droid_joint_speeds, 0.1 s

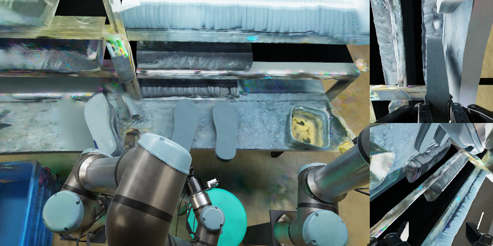R joints -11 -96 131 -36 -51 -132, 284 -513 267, 77 64 -2, -43 53 73, 88. L joints -15 -51 117 -66 -40 -270, 261 53 48, 90 43 0, 0 0 -100, 26. Camera -49 37 962, 45 1 -89, 7 -100 2

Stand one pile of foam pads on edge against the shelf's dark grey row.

[0.00, 0.00, 0.00, 0.00, 0.00, 0.00, 0.00, 0.00, 0.00, 0.00, 0.00, 0.00, 0.00, 1.00]
